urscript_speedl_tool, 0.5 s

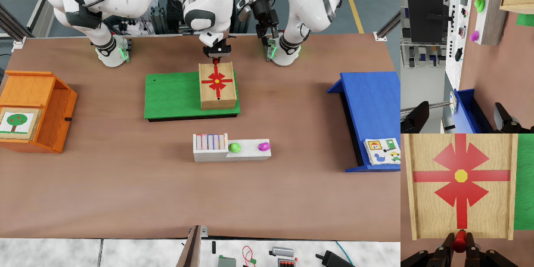R 67 832 665, 0 100 0, -100 0 -6, 20. L 297 707 655, 31 43 -85, -15 90 40, 89. Camera 1049, -1 95 32, 100 1 0

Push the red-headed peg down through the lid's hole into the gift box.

speedl(in_tool([0.000, 0.000, 0.011, 0.00, 0.00, 0.00]), a=5) # right
rq_move(255) # right
speedl(in_tool([0.000, 0.000, 0.000, 0.00, 0.00, 0.00]), a=5) # left
rq_move(1) # left
